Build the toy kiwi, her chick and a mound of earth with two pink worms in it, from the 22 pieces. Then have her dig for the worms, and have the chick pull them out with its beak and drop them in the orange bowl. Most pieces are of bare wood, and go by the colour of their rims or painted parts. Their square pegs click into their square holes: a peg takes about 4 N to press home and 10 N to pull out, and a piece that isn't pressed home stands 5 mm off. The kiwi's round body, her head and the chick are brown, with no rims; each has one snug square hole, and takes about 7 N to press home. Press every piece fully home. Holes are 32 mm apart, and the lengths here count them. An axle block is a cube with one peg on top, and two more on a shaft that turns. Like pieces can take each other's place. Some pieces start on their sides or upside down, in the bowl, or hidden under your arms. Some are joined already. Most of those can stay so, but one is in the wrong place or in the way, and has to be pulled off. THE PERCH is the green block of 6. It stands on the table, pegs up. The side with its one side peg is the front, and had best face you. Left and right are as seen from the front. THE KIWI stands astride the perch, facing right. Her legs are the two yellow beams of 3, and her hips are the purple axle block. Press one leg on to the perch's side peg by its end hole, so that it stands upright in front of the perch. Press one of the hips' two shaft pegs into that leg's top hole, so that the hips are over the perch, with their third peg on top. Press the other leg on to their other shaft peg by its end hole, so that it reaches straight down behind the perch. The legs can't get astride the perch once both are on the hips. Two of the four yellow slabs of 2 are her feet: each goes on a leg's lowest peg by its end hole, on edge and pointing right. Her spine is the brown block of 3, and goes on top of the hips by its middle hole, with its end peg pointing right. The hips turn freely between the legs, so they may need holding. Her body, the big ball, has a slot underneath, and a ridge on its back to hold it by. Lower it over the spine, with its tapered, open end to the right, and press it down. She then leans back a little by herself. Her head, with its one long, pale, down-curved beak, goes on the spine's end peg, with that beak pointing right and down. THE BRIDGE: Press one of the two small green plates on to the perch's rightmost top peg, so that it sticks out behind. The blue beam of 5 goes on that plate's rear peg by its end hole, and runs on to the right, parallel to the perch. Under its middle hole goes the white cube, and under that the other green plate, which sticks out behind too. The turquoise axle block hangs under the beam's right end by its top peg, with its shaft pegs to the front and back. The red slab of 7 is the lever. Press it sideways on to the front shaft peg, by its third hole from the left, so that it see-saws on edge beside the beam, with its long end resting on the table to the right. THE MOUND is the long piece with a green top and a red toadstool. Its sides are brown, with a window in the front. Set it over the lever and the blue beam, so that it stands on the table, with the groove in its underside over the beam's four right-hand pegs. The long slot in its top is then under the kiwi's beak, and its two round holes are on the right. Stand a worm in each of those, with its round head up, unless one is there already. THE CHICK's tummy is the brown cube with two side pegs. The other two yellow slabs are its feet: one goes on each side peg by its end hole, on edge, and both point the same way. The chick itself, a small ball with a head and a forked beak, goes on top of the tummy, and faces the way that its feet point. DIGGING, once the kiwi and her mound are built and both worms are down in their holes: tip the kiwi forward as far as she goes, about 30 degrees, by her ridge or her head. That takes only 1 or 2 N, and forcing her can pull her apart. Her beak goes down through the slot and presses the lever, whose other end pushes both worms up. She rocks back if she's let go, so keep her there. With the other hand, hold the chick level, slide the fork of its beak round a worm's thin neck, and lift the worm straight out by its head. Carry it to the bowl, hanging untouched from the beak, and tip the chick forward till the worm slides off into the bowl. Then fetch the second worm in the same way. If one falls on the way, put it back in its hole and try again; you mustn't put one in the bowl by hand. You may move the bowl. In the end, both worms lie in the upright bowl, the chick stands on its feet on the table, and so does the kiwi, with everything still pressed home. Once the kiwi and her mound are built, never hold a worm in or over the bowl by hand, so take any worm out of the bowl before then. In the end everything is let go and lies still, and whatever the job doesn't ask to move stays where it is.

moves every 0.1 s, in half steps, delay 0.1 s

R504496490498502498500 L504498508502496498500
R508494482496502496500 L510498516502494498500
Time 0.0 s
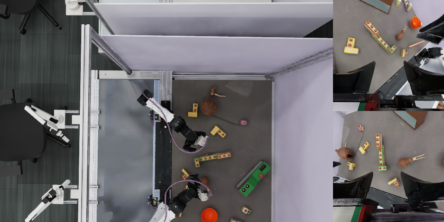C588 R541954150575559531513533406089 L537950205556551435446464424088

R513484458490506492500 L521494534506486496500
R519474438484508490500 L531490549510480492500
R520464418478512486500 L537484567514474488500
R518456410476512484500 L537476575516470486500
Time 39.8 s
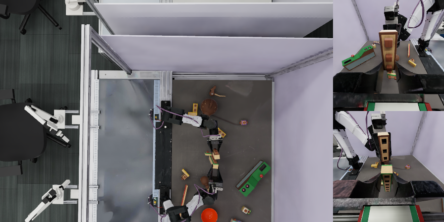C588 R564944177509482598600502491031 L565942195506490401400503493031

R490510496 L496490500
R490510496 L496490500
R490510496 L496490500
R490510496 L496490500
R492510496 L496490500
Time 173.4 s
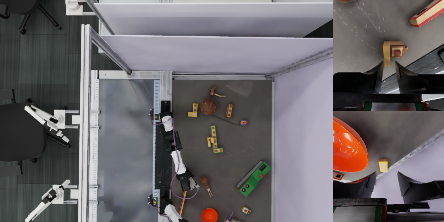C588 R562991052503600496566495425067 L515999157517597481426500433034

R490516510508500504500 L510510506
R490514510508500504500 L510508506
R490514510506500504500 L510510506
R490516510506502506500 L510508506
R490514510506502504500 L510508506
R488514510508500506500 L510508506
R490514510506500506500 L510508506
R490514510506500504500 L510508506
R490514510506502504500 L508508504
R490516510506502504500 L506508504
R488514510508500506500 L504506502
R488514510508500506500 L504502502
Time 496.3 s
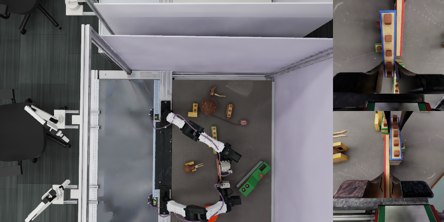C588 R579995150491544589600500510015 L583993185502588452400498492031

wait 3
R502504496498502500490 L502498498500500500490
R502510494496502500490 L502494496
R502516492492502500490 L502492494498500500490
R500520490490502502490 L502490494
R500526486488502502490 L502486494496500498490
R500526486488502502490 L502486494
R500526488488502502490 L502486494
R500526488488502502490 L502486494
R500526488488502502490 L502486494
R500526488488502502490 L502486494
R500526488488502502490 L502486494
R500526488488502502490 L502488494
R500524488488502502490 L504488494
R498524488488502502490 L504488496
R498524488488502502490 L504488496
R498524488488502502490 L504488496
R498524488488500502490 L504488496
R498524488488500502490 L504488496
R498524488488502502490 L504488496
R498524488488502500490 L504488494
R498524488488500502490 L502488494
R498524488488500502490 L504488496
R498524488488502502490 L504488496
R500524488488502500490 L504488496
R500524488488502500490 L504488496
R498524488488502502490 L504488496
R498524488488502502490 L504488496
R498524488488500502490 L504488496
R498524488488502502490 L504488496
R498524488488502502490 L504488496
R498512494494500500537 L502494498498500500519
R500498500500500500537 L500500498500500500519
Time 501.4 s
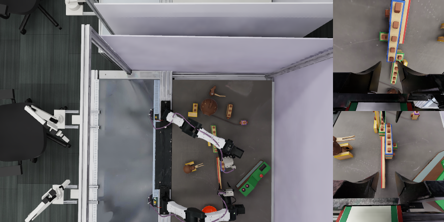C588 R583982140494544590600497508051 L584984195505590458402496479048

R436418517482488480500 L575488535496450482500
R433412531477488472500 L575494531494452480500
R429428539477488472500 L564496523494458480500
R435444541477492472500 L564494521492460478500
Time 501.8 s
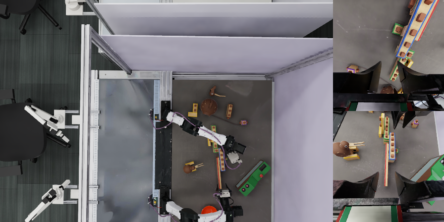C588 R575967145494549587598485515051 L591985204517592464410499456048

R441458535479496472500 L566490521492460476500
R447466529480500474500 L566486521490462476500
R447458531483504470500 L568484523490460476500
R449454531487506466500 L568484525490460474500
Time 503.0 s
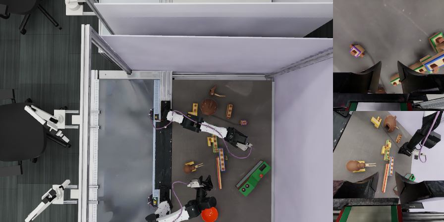C588 R545943163514548587581444518051 L603990221541589482447507415048

R557484531507550468500 L579474550485444462500
R583496532506558474500 L577470551485444462500
R580498518506552480500 L567468533485458466500
R578494517510554482500 L565466531485460464500
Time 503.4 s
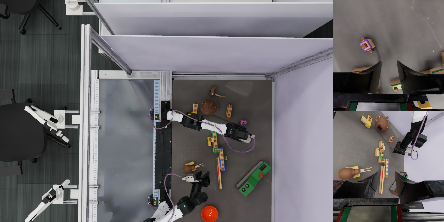C588 R547941169529544585576435508051 L607991228550586490467508406048

R572492513512554482500 L563466531485462464500
R562490515514550484500 L559466529487466466500
R554490513514546484500 L559468531489468466500
R548488503516544486500 L555470527489472468500
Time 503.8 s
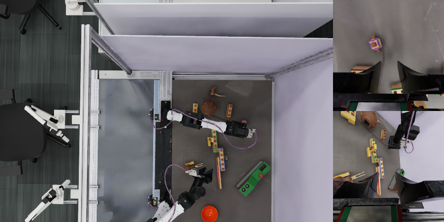C588 R553941174544540580573432494051 L611992233556583496483507402048

R542486501516540486500 L550474521489476470500
R536486499516536488500 L548474517491478470500
R534486499516534490500 L548472517491480470500
R528490493512528492500 L544472511493484472500
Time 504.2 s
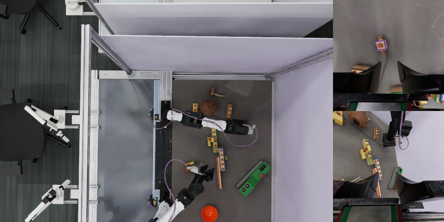C588 R556940176554535577569430483051 L612993236559581501493506400048

R526492496512528492500 L544472511493486472500
R524492496514528490500 L544474513493486472500
R520494496512526492500 L542474511494488474500
R518496492510522492500 L540472509494490476500
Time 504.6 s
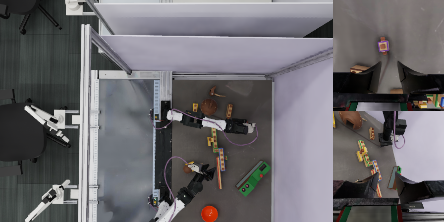C588 R558940178559531574567429477051 L613994238560580503499505400048

R520494488508520494500 L540468505494492476500
R518494488508518494500 L538468501496494476500
R516496488508516494500 L538468501496494476500
R514496488506514494500 L536470501496496478500
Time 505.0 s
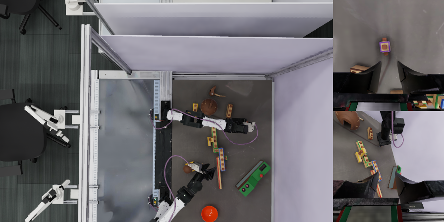C588 R558939178561530573566429474051 L614994239561579504501504400048

R514496488506514494500 L536470501496496478500
R514498488506514494500 L536470501496496478500
R514498488506514494500 L534470501496496478500
R514498488506514494500 L534470501496496478500
R514498488506514494500 L534470501496496478500
R514500488506514494500 L536470501496496478500
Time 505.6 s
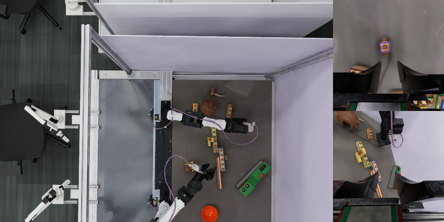C588 R559939178562529573565429473051 L614994239561579504501504400048

R512498490504512494500 L536468501496496478500
R512492490506512494500 L534468501496496480500
R510492492506512494500 L532470499498496480500
R510492492506510496500 L532470499498498482500
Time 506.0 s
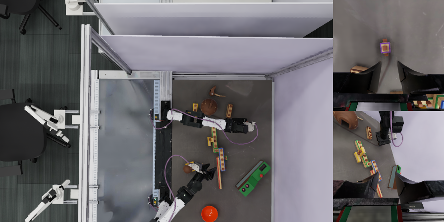C588 R559940178563529572565429472051 L614994239562578504502504400048

R510494492504510496500 L532470499498498482500
R508494492504510496500 L530472497498498482500
R508494492504510496500 L530472497498498482500
R508494492504510496500 L530472497498498482500
R508494492504510496500 L530470497498498482500
R508494492504510496500 L530472497498498482500
R508494494504508496500 L528472497496498482500
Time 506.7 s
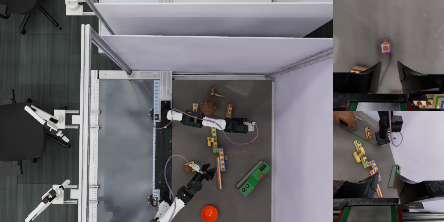C588 R560940177565528571564429470051 L615993239563577505502504400048

R506494494504506496500 L526474498496498484500
R504494496 L524476498498498484500
R502494498 L524480498498500486500
R502492502504504498500 L524484502496496486500
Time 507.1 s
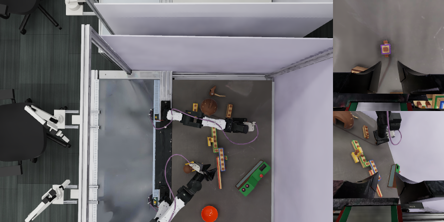C588 R560940177566527570562429468051 L615993239564577505503504400048

R502490506508508496500 L524488506496494484500
R502486516518518496500 L526498511496490484500
R502484522526526494500 L526506517496486482500
R502484524534534495500 L528500513496488482500
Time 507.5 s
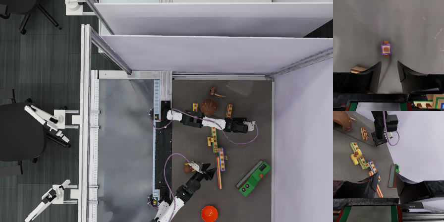C588 R560939178569523568560429463051 L616994240565576505505503400048

R502480518540538495500 L528496509496490484500
R500474510546542495500 L528490503496494486500
R498470504550544495500 L526490502496496486500
R492470500552542497500 L524492502498498488500
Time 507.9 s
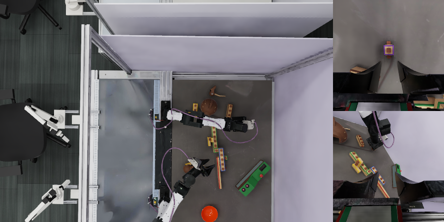C588 R557938184578513561553435445051 L616995241566575507509502400048

R490474496552542499500 L524492502498498488500
R486478490554540501500 L522492502498498488500
R482484488554538503500 L522492500498498488500
R476490484554536505500 L520494502498498490500
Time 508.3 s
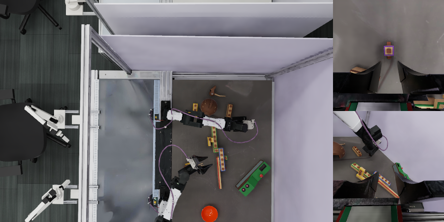C588 R553936186588499547541453422051 L617994241567574507509502400048

R472494483554536507500 L520494502498498490500
R470500481554534509500 L520494502498498490500
R468504479554534509500 L520494502498498490500
R466512477554532511500 L520494500498498490500
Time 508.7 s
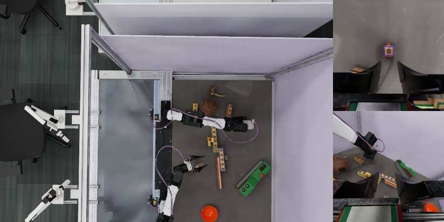C588 R548935186593492535532472409051 L617994241567574507509502400048

R464516475552530513500 L520494500498498490500
R464520479550528513500 L518494500500498490500
R466524485546528515500 L516496502500500492500
R480538508534524513500 L514498502500500494500
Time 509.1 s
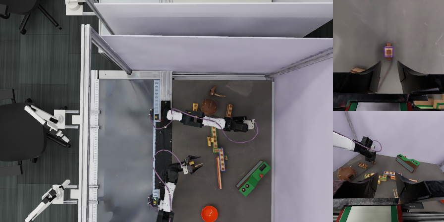C588 R542937184597490520520498402051 L617994241568573507509501400048

R491550528524520512500 L512498500500500494500
R509554548510514508500 L512498500500500494500
R519546564504510506500 L512498500500500494500
R525532572502504504500 L512498500500500494500
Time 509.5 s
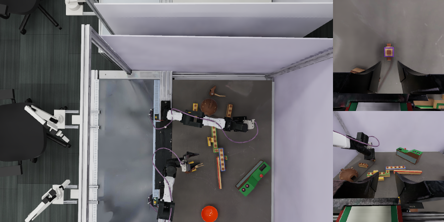C588 R540947188599494511511508401051 L618994241568573507509501400048

R529534569500502502500 L512498500500500494500
R533544567494502502500 L510500500
R537556567490502502500 L508502500
R533538549490500502500 L504504502
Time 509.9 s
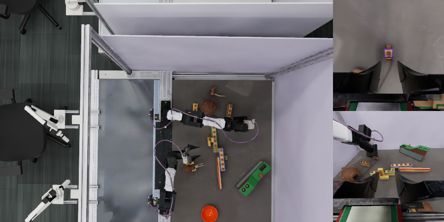C588 R542955198599496509510508401051 L619993241570571507509501400048

R533538547492500502500 L502504502
R535542547492498502500 L502506502
R539554557490498502500 L500506502
R545574553484496502500 L500506502
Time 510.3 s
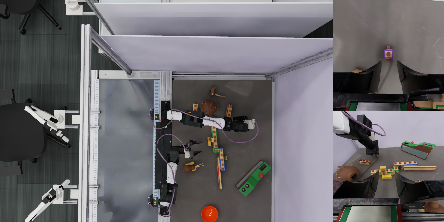C588 R546963205600498508508507401051 L619993241570571507510500400048

R547572543486496502500 L500506502
R541550533490496502500 L500506502
R540534525494496502500 L500506502
R540524521 L500506502
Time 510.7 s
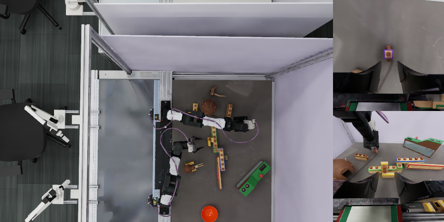C588 R551974209600499508508501400051 L619993241570571507510500400048

R540522519 L500506500
R538524515 L500506500
R534522513 L500506500
R530514513 L500506500
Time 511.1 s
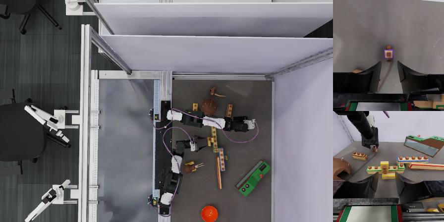C588 R555979210600500508508500400051 L619993241570571507510500400048

R530508515 L500506500
R526504513 L500506500
R526504513 L500506500
R526504511 L500506500
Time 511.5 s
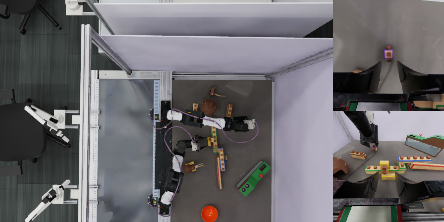C588 R557981210600500508508500400051 L619993241570571507510500400048

R526504511 L500506500
R524502512 L500506500
R520500512 L500506500
R518496512 L500506500
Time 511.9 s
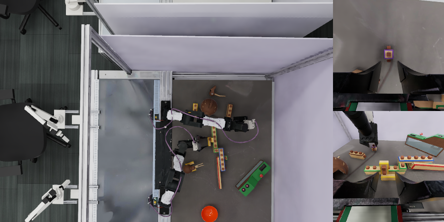C588 R558982210600500509509500400051 L619993241570571507510500400048

R516494512 L500506500
R516494512
R516496510
R516496510
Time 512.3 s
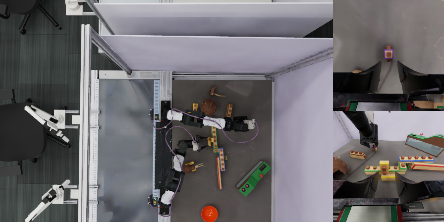C588 R558982210600500509509500400051 L619994241570571507510501400048

R516496510
R516496510
R516496510
R514498508
R508500506
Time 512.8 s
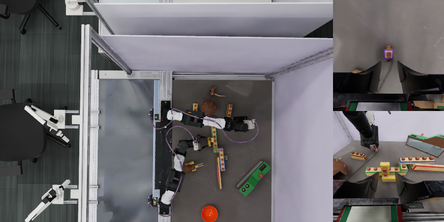C588 R560981211600500509509502400051 L619994241570571507510501400048

R502504502
R498506502
R498506502
R498506502
R498506502
R498506500
R498506500
R498506500
R498506500
R498506500
R498504500
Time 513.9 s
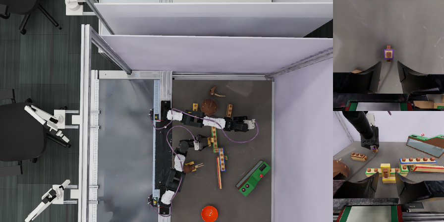C588 R560981211600500509509502400051 L619994241570571507510501400048

R498504500
hold
hold
hold
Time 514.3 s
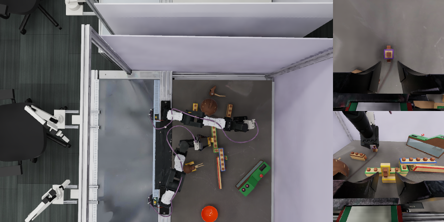C588 R560982211600500509509500400051 L619994241570571507510501400048

L504500500
L506504502
L512508502
L516512502
L518514502498500498500
L522508502
L522496500498500494500
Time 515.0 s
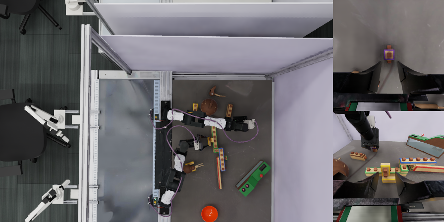C588 R560982211600500509509500400051 L619997242569572508510501401048

L524494500498502494500
L526496498498502494500
L528498495
L528502497
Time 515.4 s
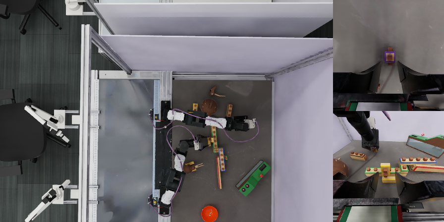C588 R560982211600500509509500400051 L621998243570571508510501401048

L524502496
L524500496
L524500496
L522496496
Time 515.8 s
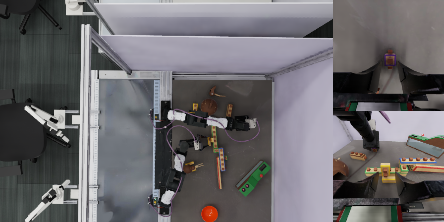C588 R560982211600500509509500400051 L623999243569571508510502401048

L518494496
L514492496
L514490494
L512490494
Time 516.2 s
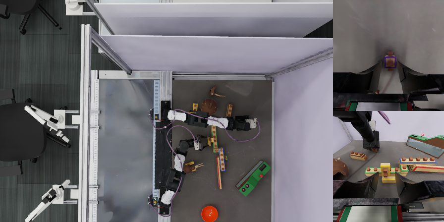C588 R560982211600500509509500400051 L624999243570571508510502401048

L508494494
L506496494
L506496494
L506496494
L506496494
L506496494
L506496494
L504498496
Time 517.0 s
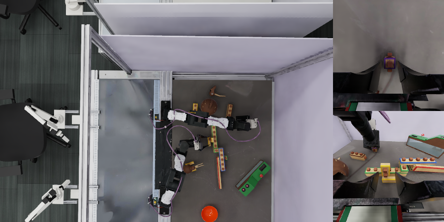C588 R560982211600500509509500400051 L625999243571570508510501401048

hold
hold
hold
L500502500500500500460
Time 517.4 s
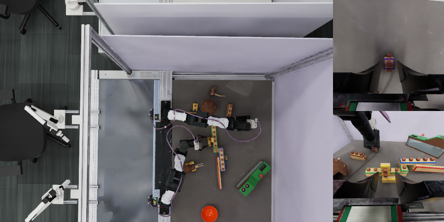C588 R560982211600500509509500400051 L626999242571570507510500400048

L500502500500500500460
L500500500500500500462
L500500500500500500470
L500500500500500500470
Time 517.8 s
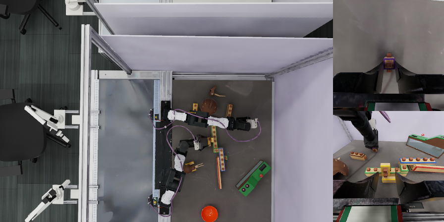C588 R560982211600500509509500400051 L625999242571570507509500400031

L500500500500500500470
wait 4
L500494500
L500486500
L496472498500498500490
L490462496500496502490
L468458489498490506490
L450452479498482506490
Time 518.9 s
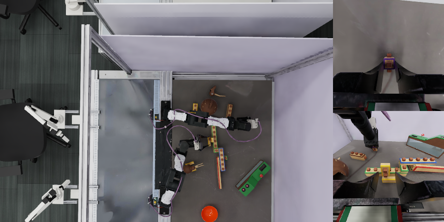C588 R560982211600500509509500400051 L626999242570571507510500400031

L425454473496472506490
L409452462496466502490
L409462464498468502490
L403478474500464502490
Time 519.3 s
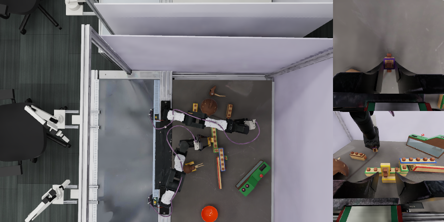C588 R560982211600500509509500400051 L619996238567573512518499402031

L406488488500462502490
L402494496502460502490
L422486499502468500490
L434480501504472496490
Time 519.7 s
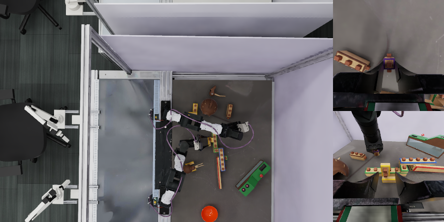C588 R560982211600500509509500400051 L607996234564574520531499405031

L442480505504474494490
L440484507504476496490
L444482505504478496490
L448482505506482496490
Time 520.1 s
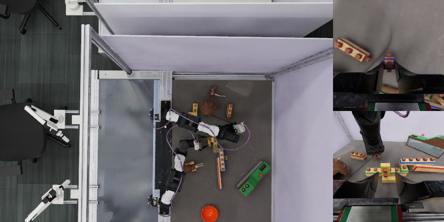C588 R560982211600500509509500400051 L602996233563574526539499408031

L454482509506484496490
L454484509506486498490
L456484511506486498490
L454484509506486498490
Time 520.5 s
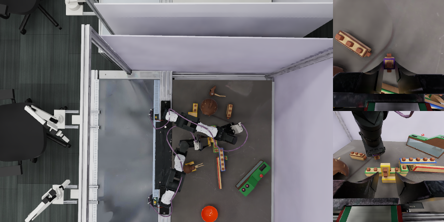C588 R560982211600500509509500400051 L599996233562573529543499410031

L454484509506488498490
L460484509506490498490
L466484511506492498490
L470484513506492498490
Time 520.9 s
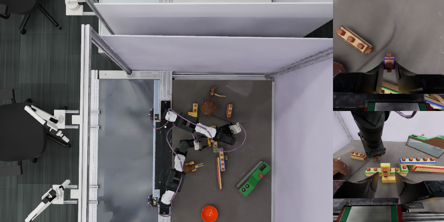C588 R560982211600500509509500400051 L597996232562572531546498411031

L470484513506492500490
L472482511506494500490
L472482511506494500490
L474482510506494498490
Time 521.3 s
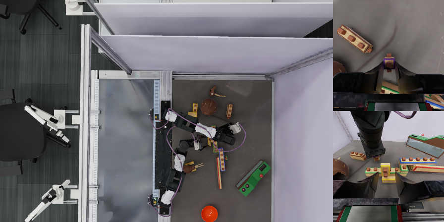C588 R560982211600500509509500400051 L596996233562572531547498412031

L474482510506494498490
L474482508506494498490
L474482508506494498490
L474482508506494498490
L474482508506494498490
L474482508506496498490
L476484508506496500490
L480488508504496500490
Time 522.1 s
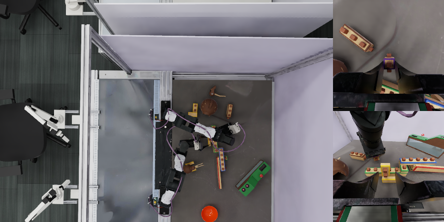C588 R560982211600500509509500400051 L596995233562571532547499412031

L480494508504496502490
L482494508
L482494508
L482494508
L482494508
L482492508
L482494508
L482492508
L482492508
L482492508
L484498508
L484504508
L484510506
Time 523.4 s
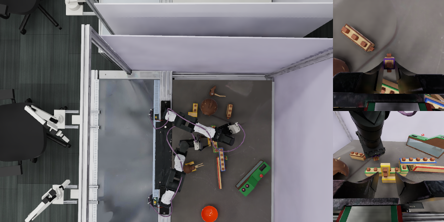C588 R560982211600500509509500400051 L595995233562571533548499412031

L486514504
L492516504
L496518502
L498520500
